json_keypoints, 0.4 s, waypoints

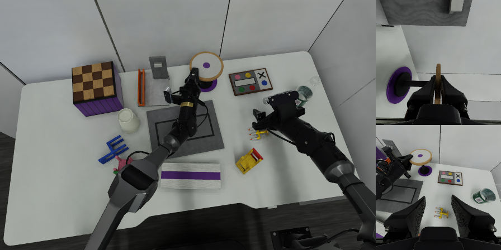R 399 -263 176, 72 15 -68, 22 -98 1, 58. L 601 -72 108, 96 -28 0, 0 -1 100, 10. Camera 109 12 860, 36 -4 -93, -12 -99 0
{"right": {"points": [312.8, -280.7, 258.0, 390.3, -224.6, 175.8, 407.2, -300.9, 176.8]}, "left": {"points": [486.2, -38.6, 108.8, 601.5, -71.9, 123.6, 601.5, -71.7, 93.2]}}

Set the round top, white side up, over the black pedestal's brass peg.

{"right": {"points": [312.9, -280.8, 258.1, 390.4, -224.4, 175.8, 407.4, -301.2, 176.9]}, "left": {"points": [486.1, -38.3, 97.8, 601.3, -71.5, 108.3, 601.4, -71.5, 88.3]}}
